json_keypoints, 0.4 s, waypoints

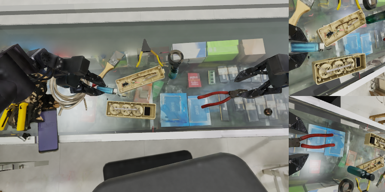R 317 -329 89, -1 57 -82, 100 3 0, 42. L 394 136 35, -20 -55 -81, -95 32 2, 21. Camera 155 13 867, 22 -3 -97, -14 -99 0
{"right": {"points": [318.4, -397.7, 187.7, 286.2, -330.2, 88.9, 347.7, -328.6, 89.1]}, "left": {"points": [417.3, 201.9, 132.9, 374.3, 142.9, 35.5, 412.9, 130.0, 34.8]}}

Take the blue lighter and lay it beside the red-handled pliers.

{"right": {"points": [314.5, -308.7, 203.0, 286.1, -238.7, 104.7, 348.9, -241.8, 104.5]}, "left": {"points": [405.9, 176.2, 191.4, 374.2, 113.7, 93.3, 396.9, 106.9, 93.2]}}
